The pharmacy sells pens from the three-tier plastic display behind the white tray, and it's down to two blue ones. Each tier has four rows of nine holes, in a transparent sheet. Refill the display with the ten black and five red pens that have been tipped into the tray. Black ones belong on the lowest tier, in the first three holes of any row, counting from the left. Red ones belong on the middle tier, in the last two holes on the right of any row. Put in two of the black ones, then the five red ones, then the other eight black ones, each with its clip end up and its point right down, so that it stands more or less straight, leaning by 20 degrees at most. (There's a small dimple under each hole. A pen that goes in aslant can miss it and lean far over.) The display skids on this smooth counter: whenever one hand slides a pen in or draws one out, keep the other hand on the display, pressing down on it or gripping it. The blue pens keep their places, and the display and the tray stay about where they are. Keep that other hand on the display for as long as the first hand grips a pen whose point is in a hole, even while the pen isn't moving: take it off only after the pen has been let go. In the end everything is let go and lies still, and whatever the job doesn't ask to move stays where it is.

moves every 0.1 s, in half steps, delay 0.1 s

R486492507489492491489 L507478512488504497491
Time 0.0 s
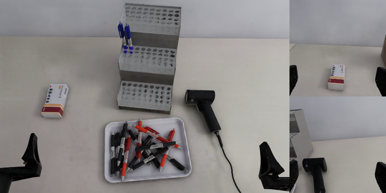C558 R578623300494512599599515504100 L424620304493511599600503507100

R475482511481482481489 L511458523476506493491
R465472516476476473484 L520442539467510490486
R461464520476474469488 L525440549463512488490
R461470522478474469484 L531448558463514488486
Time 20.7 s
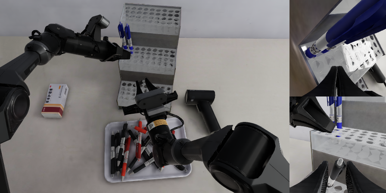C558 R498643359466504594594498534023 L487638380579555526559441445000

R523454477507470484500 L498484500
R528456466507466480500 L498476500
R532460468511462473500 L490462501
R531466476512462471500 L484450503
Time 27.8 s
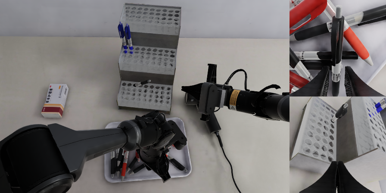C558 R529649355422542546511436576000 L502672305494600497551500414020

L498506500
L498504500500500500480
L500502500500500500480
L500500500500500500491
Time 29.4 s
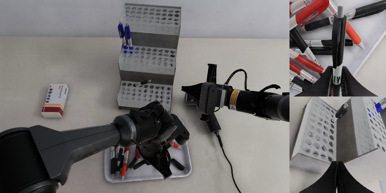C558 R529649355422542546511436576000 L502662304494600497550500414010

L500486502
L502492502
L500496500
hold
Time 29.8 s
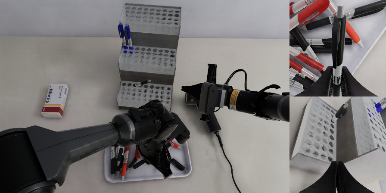C558 R529649355422542546511436576000 L502660304494600497550500414010

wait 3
R472510506 L497492518508496494491
R444520509 L494484538517494487491
R429524512 L493480548521490483491
R426528508 L490474565529488476491
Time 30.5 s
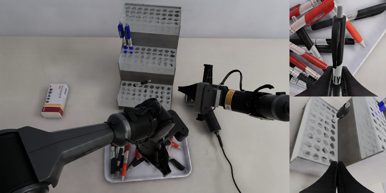C558 R525651356422542546512437577000 L502658307498600501552502414010

R432532508 L488468573532486472491
R456534506 L484460579536486470491
R476532503 L482454579536486470491
R490524503 L480450577538488470491
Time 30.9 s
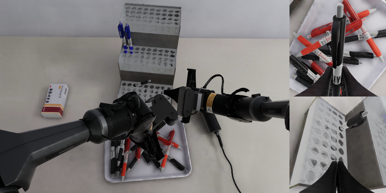C558 R516657357422543546511437577000 L499652317511598518558509419010

R492516502 L480448575538488468491
R492510500 L476458579538488470491
R492506500 L475466586538488470491
R492504498 L482480563527492478491
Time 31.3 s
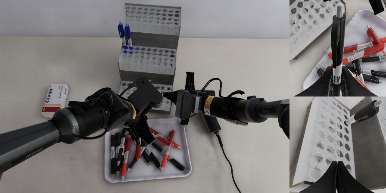C558 R516661357423543547511437577000 L495644331526587541566515427010

R494508498 L480482563527494478491
R496514498 L476480569531492476491
R496514496 L479484557527494480491
R496520494 L477478555529496476491
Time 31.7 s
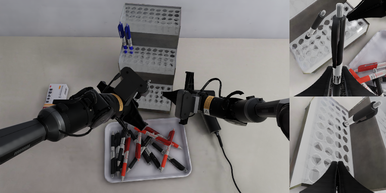C558 R515661358422541547512436576000 L490642341532578554571518432010

R498526494 L473472558532496472491
R498524494 L465462558536498468491
R500524494 L463458554538500466491
R500526492496502496500 L471464548536504464491
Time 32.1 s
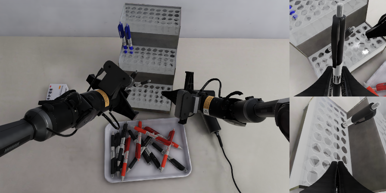C558 R515661358421540548512435575000 L484638350541562567576518438010

R500526492494502496500 L478474543532508462491
R499526490494500496500 L490494543526510460491
R499526490494500496500 L494516542520512459491
R499524490494500496500 L500526538514514459491
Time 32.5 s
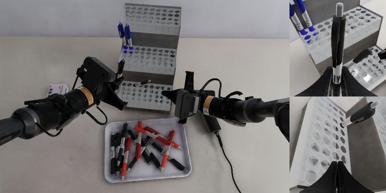C558 R515661359422539548513435574000 L481635357552543573577514437010

R499524490494500496500 L502528532512516459491
R499522490496500496500 L512522529508512469491
R499522490496500496500 L520514527505508480491
R499524490494498494500 L524506527503504488491
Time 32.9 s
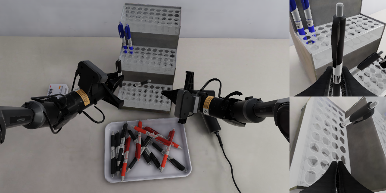C558 R515660359422538549514434574000 L482641363564529571574502433010

R501524488494498494500 L519504523503502490491
R501524488494500494500 L517504519502502492491
R501520490494500496500 L517502515502502494491
R499520490494498496500 L519500515502502494491
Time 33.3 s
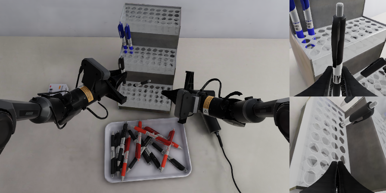C558 R515660359422538549514434574000 L484642366565527571574502432010

R499520488494498496500 L519502513
R499518490494500496500 L517504513
R499518490494500496500 L513506513
R499520490494500496500 L509506510
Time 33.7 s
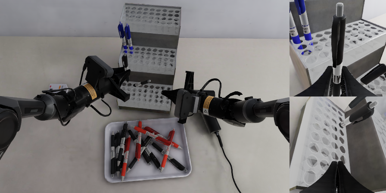C558 R515660359422538549514434574000 L486641368566526571573502432010

R499520490494498496500 L504506506
R499520490494498496500 L502506502
R499518490494500496500 L502506502
R499518490496500496500 L502506502
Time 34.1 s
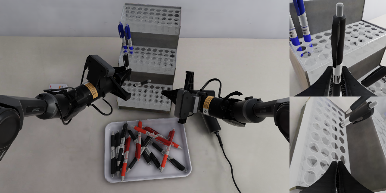C558 R515660359422538549514434574000 L487642368566526571573502432010

R499520490496498496500 L502504502
R499520488496498496500
R499520488494498496500
R499518490494498496500 L502496500
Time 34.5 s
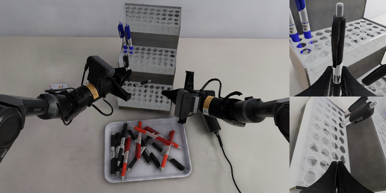C558 R515660359422538549514434574000 L487643369565526571573500432010

R499520490494498496500 L502496500
R499520490494500496500
R499518490496498496500
R499520490496498496500
R499518490496498496500
